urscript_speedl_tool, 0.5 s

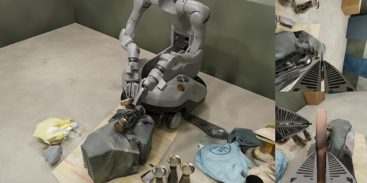R -37 1072 1483, -3 68 -73, -95 20 22, 27. L -11 1020 1367, -59 58 -56, -32 -80 -50, 5. Camera 1470, 0 56 83, 100 0 0

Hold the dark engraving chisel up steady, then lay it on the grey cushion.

speedl(in_tool([-0.001, -0.002, 0.000, 0.00, 0.00, 0.00]), a=5) # right
rq_move(255) # right
speedl(in_tool([-0.012, 0.013, 0.002, -0.01, 0.01, -0.03]), a=5) # left
rq_move(252) # left
